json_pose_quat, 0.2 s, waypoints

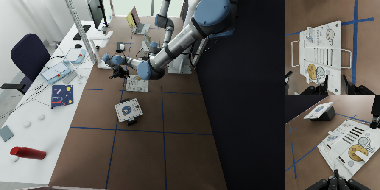R 349 207 47, 17 68 -72, 74 -56 -36, 0. L 567 241 32, -53 0 -85, 85 0 -53, 41. Camera 375 1096 1008, 2 -55 -84, -100 -3 0
{"right": {"position": [0.349, 0.207, 0.047], "rotation": [0.302, -0.855, -0.356, -0.224], "gripper": 0.000}, "left": {"position": [0.567, 0.241, 0.032], "rotation": [0.195, -0.678, -0.681, 0.195], "gripper": 0.041}}

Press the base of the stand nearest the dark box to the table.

{"right": {"position": [0.348, 0.199, 0.021], "rotation": [0.316, -0.825, -0.403, -0.240]}, "left": {"position": [0.565, 0.240, 0.027], "rotation": [0.196, -0.679, -0.681, 0.195], "gripper": 0.040}}
